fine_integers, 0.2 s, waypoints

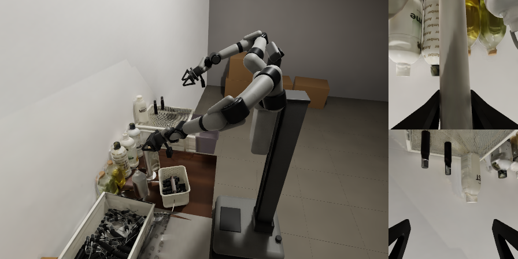R 462 -305 386, 78 22 -58, -26 97 1, 89. L 566 223 258, 81 -2 -58, 2 100 0, 31. Camera 194 1086 982, 12 -82 -56, -99 -14 0
46233,-30509,38559,-2790,21821,1596,8864,56572,22295,25761,222,21936,-103,3052

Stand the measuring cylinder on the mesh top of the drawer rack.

46251,-30525,38573,-2792,21821,1588,8970,56895,21718,31764,696,21826,-339,0
